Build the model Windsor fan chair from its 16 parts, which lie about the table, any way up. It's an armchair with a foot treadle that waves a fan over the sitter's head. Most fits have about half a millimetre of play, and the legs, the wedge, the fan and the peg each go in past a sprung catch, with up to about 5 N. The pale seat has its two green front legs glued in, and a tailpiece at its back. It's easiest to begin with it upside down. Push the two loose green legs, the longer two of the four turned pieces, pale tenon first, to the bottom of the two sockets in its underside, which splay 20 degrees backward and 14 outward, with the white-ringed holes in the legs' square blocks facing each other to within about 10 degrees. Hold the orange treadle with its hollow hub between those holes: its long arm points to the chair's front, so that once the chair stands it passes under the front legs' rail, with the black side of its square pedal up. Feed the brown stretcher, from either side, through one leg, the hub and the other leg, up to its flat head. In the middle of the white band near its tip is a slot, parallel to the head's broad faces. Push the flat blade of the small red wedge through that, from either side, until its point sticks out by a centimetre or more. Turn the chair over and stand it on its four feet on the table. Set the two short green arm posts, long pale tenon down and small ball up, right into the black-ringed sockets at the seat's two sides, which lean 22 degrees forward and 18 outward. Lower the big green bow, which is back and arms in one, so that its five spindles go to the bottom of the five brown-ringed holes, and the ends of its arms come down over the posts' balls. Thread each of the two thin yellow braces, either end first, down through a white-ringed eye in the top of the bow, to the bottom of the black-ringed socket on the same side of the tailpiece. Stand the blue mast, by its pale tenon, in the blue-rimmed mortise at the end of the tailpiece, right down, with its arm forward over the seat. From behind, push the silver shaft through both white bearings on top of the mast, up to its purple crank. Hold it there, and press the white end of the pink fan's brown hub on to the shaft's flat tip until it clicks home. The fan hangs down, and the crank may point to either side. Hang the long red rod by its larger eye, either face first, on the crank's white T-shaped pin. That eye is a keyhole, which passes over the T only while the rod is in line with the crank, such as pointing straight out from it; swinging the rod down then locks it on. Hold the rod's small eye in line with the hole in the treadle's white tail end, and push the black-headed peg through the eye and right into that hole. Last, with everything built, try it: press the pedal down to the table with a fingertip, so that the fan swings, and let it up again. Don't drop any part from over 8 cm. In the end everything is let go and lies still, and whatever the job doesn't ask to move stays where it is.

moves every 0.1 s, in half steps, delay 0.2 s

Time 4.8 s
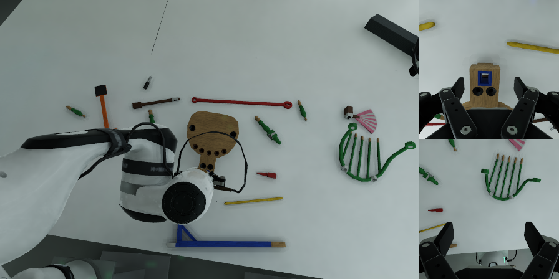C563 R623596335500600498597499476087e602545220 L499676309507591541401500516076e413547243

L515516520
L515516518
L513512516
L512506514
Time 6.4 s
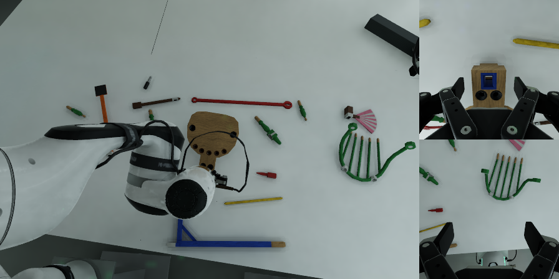C563 R623596335500600498597499476087e602545220 L502679312509591541402501520076e416548248

L500502502
L501508506
L504518510
L506526513
L506526513
L506526513
L506524513
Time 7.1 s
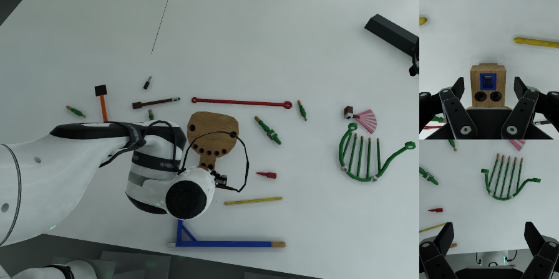C563 R623596335500600498597499476087e602545220 L502680313509590542402501520076e417548249

L506522511
L506516509
L505516507
L504516510
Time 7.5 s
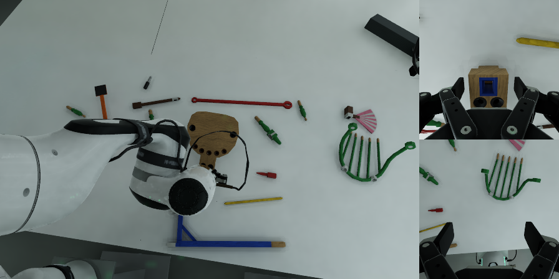C563 R623596335500600498597499476087e602545220 L502684314509590542402501520076e419550253

L503512508
L503510506
L503506504
L503504504
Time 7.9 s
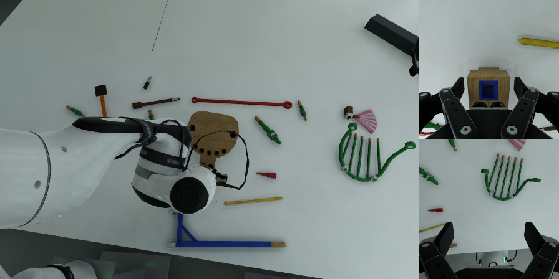C563 R623596335500600498597499476087e602545220 L502686315509590542402501520076e421550255

L503502504
hold
L502500502500500500460
L502500500500500500460
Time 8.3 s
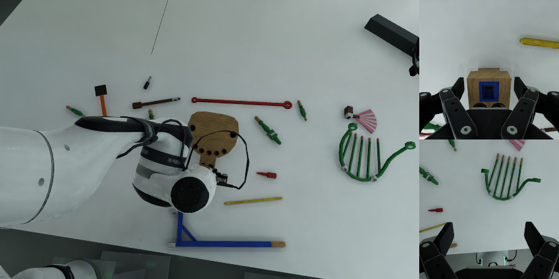C563 R623596335500600498597499476087e602545220 L503687316509590542402501520076e421551255

L500500500500500500460
L500500500500500500460
L500500500500500500460
L500500500500500500460
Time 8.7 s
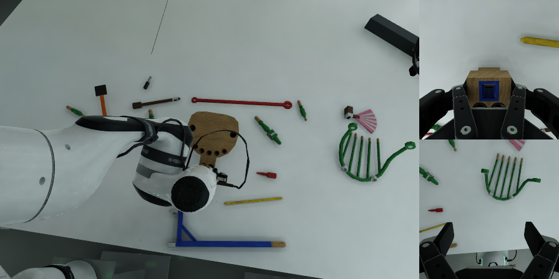C563 R623596335500600498597499476087e602545220 L503687316509590542402501520054e421551255

L500500500500500500460
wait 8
L500494500
L500488502
L501472504
L501456508
L502434514
L501412520
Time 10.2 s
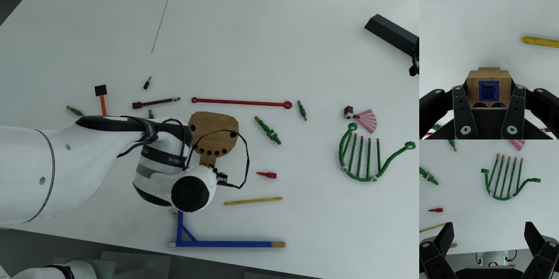C563 R623596335500600498597499476087e602545220 L503687316509591541402501519054e421551255

L500390526
L499376533
L498370537507502503490
L496372539505502503490
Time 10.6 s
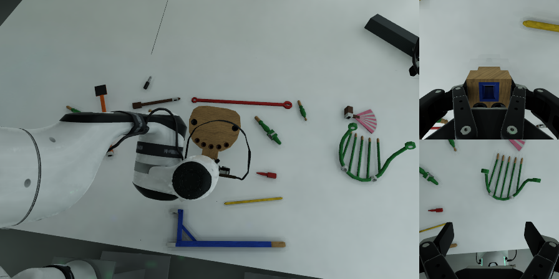C563 R623596335500600498597499476087e602545220 L505680319510591539402503519054e419550253

L499380545
L500388549
L501398555
L503404558
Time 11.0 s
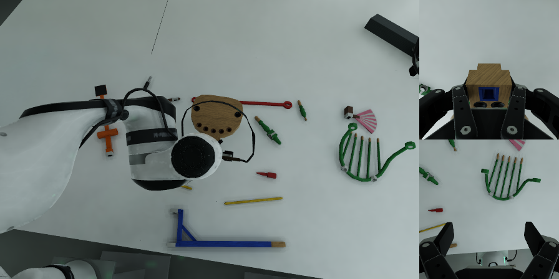C563 R623596335500600498597499476087e602545220 L506665327510591541402502519054e415548247

L504410564
L507416568
L509424571
L514434575
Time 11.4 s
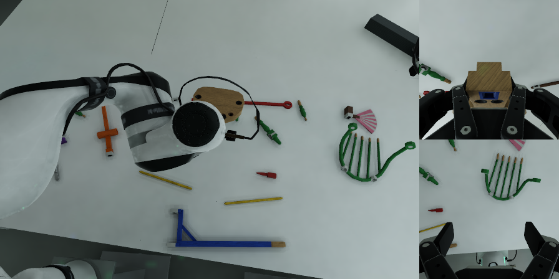C563 R623596335500600498597499476087e602545220 L507653337510590543402501519054e414547247

L514456552
L519464556
L522466559494502501490
L517474544494502501490
